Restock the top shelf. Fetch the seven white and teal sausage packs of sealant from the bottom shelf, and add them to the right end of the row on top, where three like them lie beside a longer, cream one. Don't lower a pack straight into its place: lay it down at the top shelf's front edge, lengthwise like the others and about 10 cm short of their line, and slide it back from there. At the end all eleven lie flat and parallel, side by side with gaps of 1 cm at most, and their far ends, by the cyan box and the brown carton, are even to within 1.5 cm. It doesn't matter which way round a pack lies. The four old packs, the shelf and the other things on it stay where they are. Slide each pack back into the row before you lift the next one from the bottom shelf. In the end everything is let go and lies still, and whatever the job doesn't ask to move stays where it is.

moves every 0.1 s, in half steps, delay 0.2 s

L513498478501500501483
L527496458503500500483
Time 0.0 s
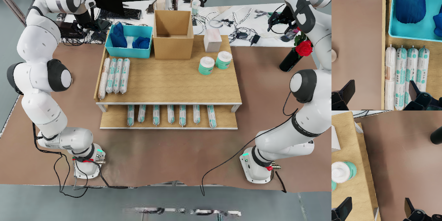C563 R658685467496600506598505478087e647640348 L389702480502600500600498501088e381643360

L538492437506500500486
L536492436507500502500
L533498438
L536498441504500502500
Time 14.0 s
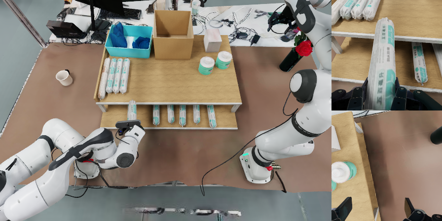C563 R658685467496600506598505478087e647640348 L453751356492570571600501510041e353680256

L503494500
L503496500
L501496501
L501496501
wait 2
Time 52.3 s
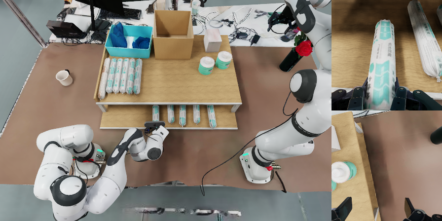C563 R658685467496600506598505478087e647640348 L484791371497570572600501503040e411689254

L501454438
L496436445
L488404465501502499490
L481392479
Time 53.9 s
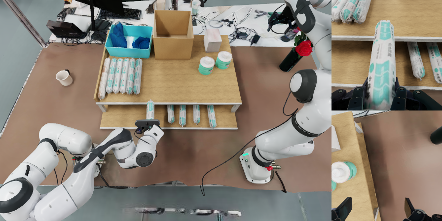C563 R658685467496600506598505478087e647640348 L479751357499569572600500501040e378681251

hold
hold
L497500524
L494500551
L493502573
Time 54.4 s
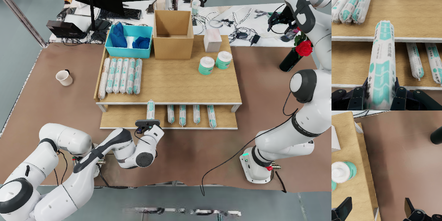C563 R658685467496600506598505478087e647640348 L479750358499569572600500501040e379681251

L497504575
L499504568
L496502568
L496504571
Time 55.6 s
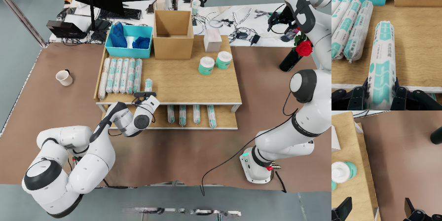C563 R658685467496600506598505478087e647640348 L473751400499569572600500501040e408669265

L498518566
L496520565
L502512538
L505512530
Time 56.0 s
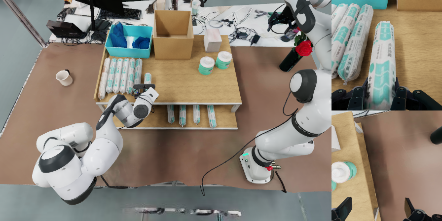C563 R658685467496600506598505478087e647640348 L471754414499569572600501501040e419664275

L506514524
L500516533
L500514530499502499490
L506514516
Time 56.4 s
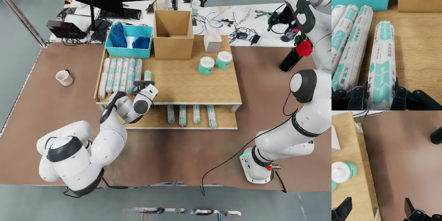C563 R658685467496600506598505478087e647640348 L470757421499569572600501501040e425663282

L506514510497502497490
L504512510
L505510509496502498490
L505512503
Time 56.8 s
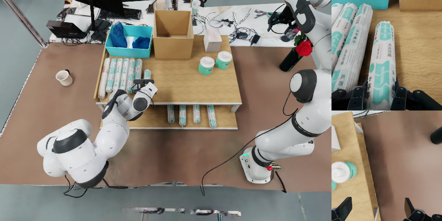C563 R658685467496600506598505478087e647640348 L469759425499570571600501501040e428662288

L507514502495502497490
L504514502
L504510502
L506502500
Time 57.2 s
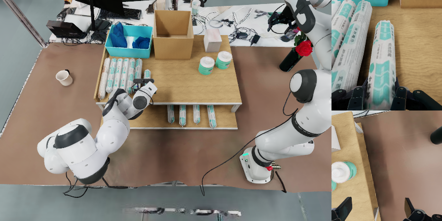C563 R658685467496600506598505478087e647640348 L469762426499572570600501500040e429661291

L507500496
L507500496
L506500498
L504500499
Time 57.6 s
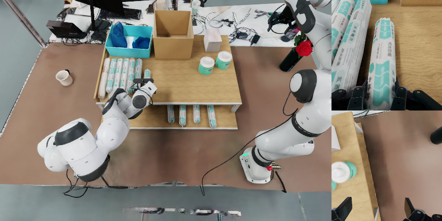C563 R658685467496600506598505478087e647640348 L469762427500572569600501500040e429660293

L504500499
hold
hold
hold
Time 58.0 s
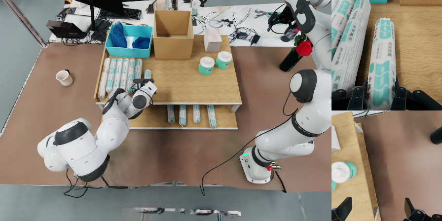C563 R658685467496600506598505478087e647640348 L469762426500572569600500500040e429659294

hold
L500500518489500499490
L502500536479500500490
L501500561466500501490
L500498572463500501490
L501504561472500501490
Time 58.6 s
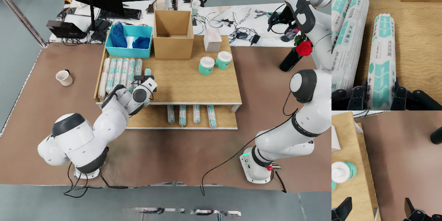C563 R658685467496600506598505478087e647640348 L469762431500579562600500500040e427654302

L501506550482500500490
L501510540487500501490
L502508538486500502490
L499500535487502501490
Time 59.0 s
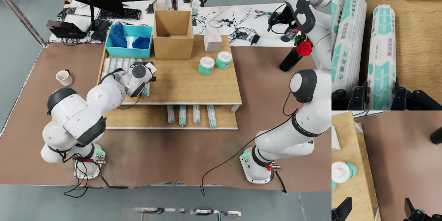C563 R658685467496600506598505478087e647640348 L468762444500588547600499500040e424648323

L503502524492502500490
L507504505496502498514
L506506498497500500512
L504496502499500517512
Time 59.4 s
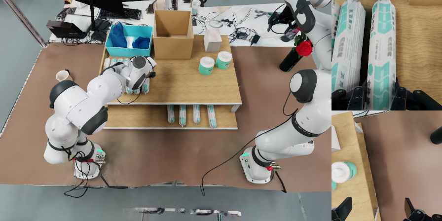C563 R658685467496600506598505478087e647640348 L468762451500591542600500500040e424648330

L505490509498500534506
L505488509499498544500
L507490507498498542500
L495488510499498538500
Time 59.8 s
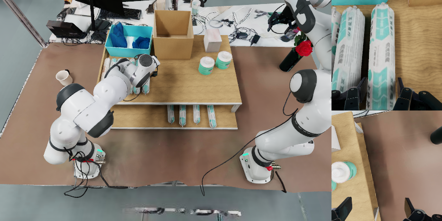C563 R658685467496600506598505478087e647640348 L468761452487590541599514499052e430652328

L495486510498498537500
L489496502498498528500
L483502496499498517500
L479504495498498510500
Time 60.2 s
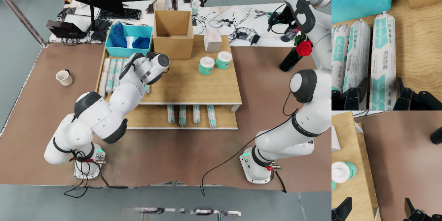C563 R658685467496600506598505478087e647640348 L468758455464584542592540499053e440662326

L483502493498498507500
L482504495497498508500
L482504495500500508500
L476504494498500510500
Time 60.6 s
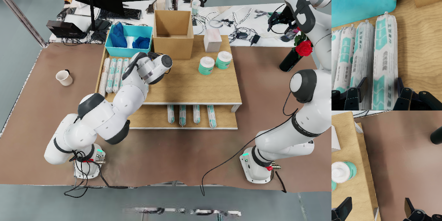C563 R658685467496600506598505478087e647640348 L466757455459581541589545500053e442664326

L478506493498498510500
L488506492497498505500
L491506492
L492506494
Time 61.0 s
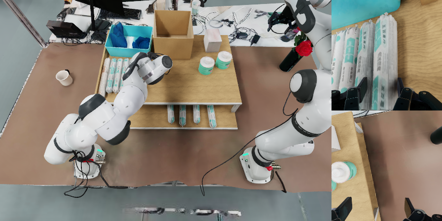C563 R658685467496600506598505478087e647640348 L464757455456579542587549500053e443665326

L492506494
L492506494
L492506494
L493506493
L496504496
L497502497
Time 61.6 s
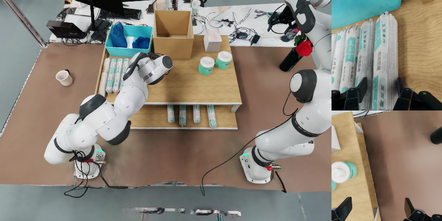C563 R658685467496600506598505478087e647640348 L463757455455579541587550500053e443665326

hold
hold
L512474495502500496500
L526448493500500492500
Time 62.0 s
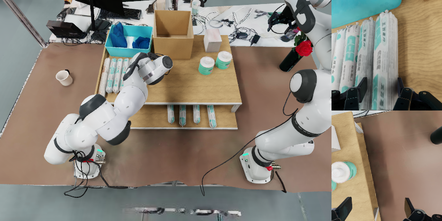C563 R658685467496600506598505478087e647640348 L463758454455579540587550500053e443665325

L542430478502500487500
L551434468502502485500
L547468450505502488518
L542492439506502489518
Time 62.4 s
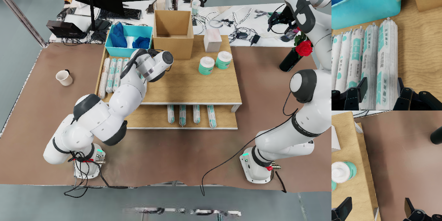C563 R658685467496600506598505478087e647640348 L468748452459582540590545500053e439661323

L535504437508502491515
L537500440508502488506
L538498437508502488500
L539500439508502488500
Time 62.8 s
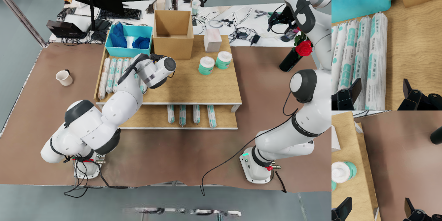C563 R658685467496600506598505478087e647640348 L475746439465583544592539501071e435657314

L539500439508502488500
L537500440508502488500
L537498440508502488500
L538500437508502488500
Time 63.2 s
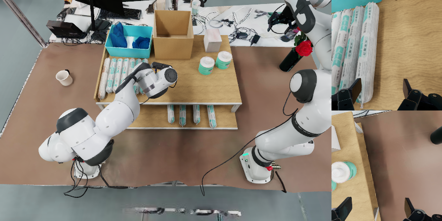C563 R658685467496600506598505478087e647640348 L481747426471583547595532502071e430656304

L539500439508502488500
L537498440508502488500
L539498439508500488500
L539498439509500489500
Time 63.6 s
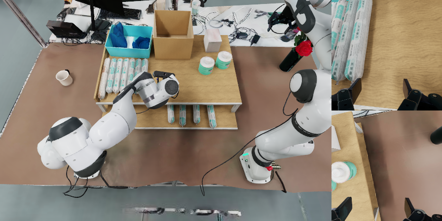C563 R658685467496600506598505478087e647640348 L488747413478583551597525502071e426656295

L539500439509502489500
L539500439508502488500
L538500437508500488500
L537498440506500489500
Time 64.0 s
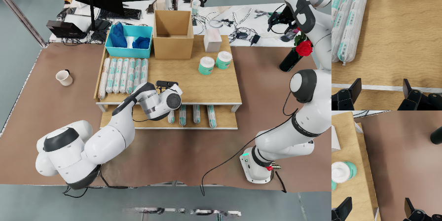C563 R658685467496600506598505478087e647640348 L495748400483582555598518504071e422658286

L538500437506500489500
L538500434506500489500
L538500437508500488500
L539508439509500489500
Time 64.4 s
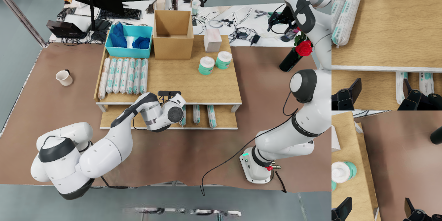C563 R658685467496600506598505478087e647640348 L501748387488580558599511505071e418661278

L537518440509500489500
L535534450509500489500
L532546455509502492500
L526560475509502495500
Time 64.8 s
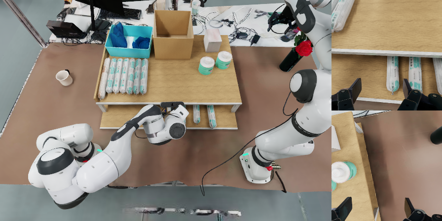C563 R658685467496600506598505478087e647640348 L507751375493577563600504506071e416666271

L519568488509500495500
L517570495506500495500
L514570498504502496500
L513564499506502498500
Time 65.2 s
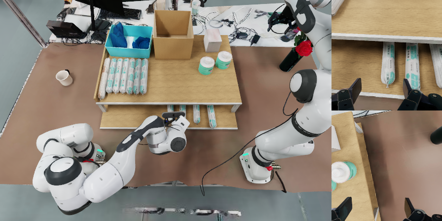C563 R658685467496600506598505478087e647640348 L510763370495574567600502506071e418674266

L511554503506502498500
L511544501
L513534496502502496500
L511526498
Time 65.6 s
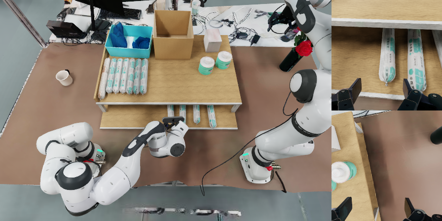C563 R658685467496600506598505478087e647640348 L510776371495571570600501506071e423682264

L511524498503502497500
L511516498
L513512496
L510512496
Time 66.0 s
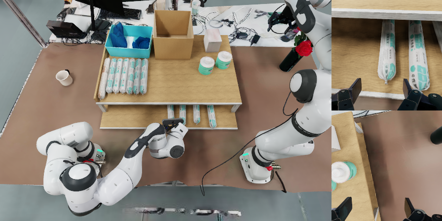C563 R658685467496600506598505478087e647640348 L510781372495570571600501506071e425685264

L510516496
L510518496501502499500
L511516498
L513512496
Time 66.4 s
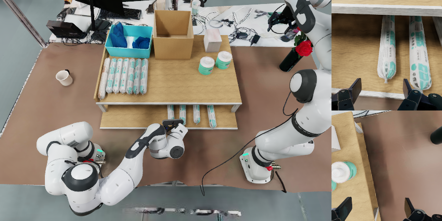C563 R658685467496600506598505478087e647640348 L510784372495570571600501506071e426686264

L512506495
L512502495
L510502494
L510502494
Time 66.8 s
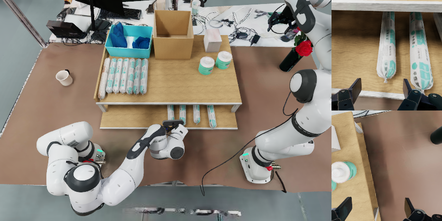C563 R658685467496600506598505478087e647640348 L510785372495570572600501506071e426688264

L509502495
L506500498
hold
hold
hold
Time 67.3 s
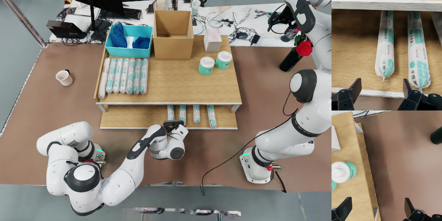C563 R658685467496600506598505478087e647640348 L511785371496570572600501505071e427688264

hold
L499508523
L497516548
L497524569
L499526571
L501524564
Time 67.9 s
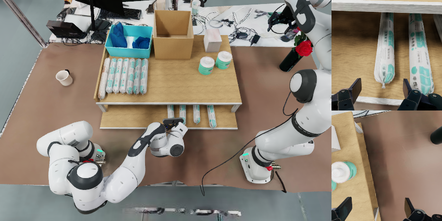C563 R658685467496600506598505478087e647640348 L511787378496570571600500506071e430689266

L498522564
L498522566
L499524568
L501520558
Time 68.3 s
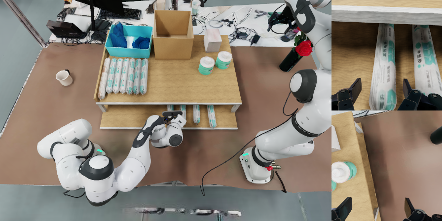C563 R658685467496600506598505478087e647640348 L510792392496570572600500506071e438691274

L501518550
L501512540
L499512535
L500510530
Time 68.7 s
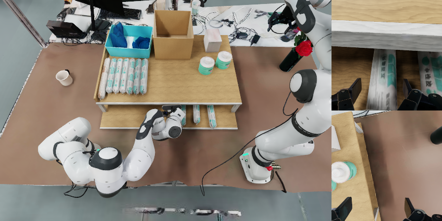C563 R658685467496600506598505478087e647640348 L509796403496570571600500506071e445693281

L501506516
L502504511
L501504510
L499504517
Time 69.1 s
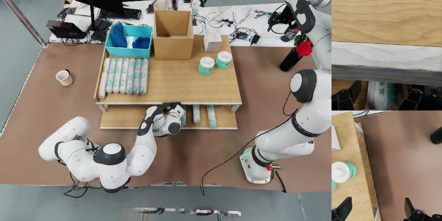C563 R658685467496600506598505478087e647640348 L509797409496570571600500506071e448694285

L500506518
L502504514
L502504509
L501502507
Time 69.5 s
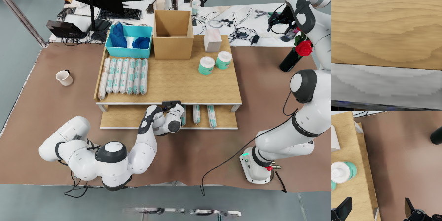C563 R658685467496600506598505478087e647640348 L509798412496570571600500506071e449695287

L500502503
L500502503
L501500501501500499460
L501498501501500499460
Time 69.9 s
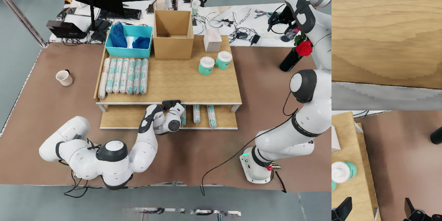C563 R658685467496600506598505478087e647640348 L509798413496570571600500506071e450695288

L500498500501500501460
L500498500501500501460
L499498501501500501460
L499498501500500500460
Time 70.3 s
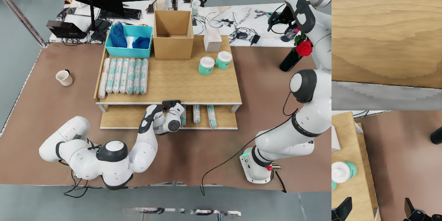C563 R658685467496600506598505478087e647640348 L509798413496570572600500505046e450696288

L499500501500500500460
L499500501500500500460
L498492477500500500460
L500486452
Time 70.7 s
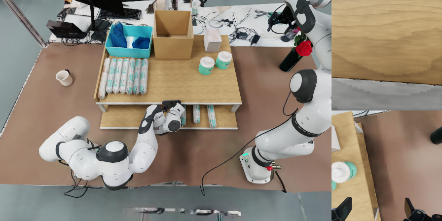C563 R658685467496600506598505478087e647640348 L509798413496569572600500505041e449696287

L503478428
L506472420
L504470432
L504476435
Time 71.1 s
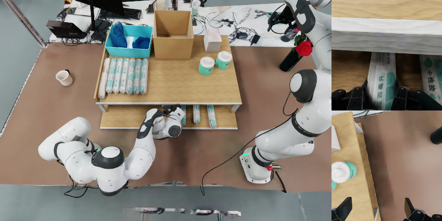C563 R658685467496600506598505478087e647640348 L510797403496570572600500505041e445694281

L504480432
L504480429
L504480429
L505480431
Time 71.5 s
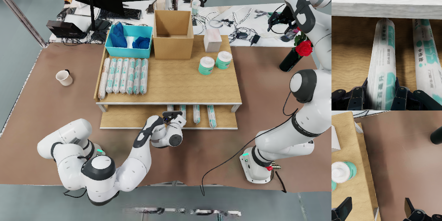C563 R658685467496600506598505478087e647640348 L510793389496570572600500505041e437693272

L505482431
L505480431
L504478429
L505476431
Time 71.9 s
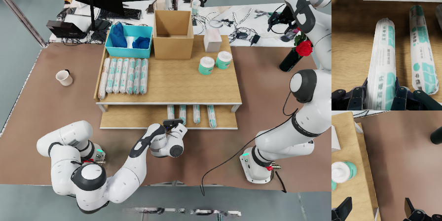C563 R658685467496600506598505478087e647640348 L511791374496570572600500505041e429692265

L502470434
L499462439
L483430448500502500490
L470404457
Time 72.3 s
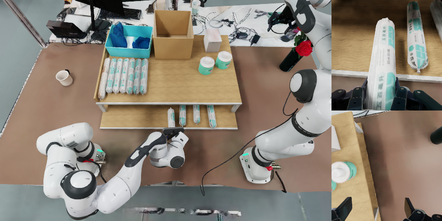C563 R658685467496600506598505478087e647640348 L511787360496570572600500505041e421690259

L459394478500504500490
L461404492
L467412505
L466410507501504501490
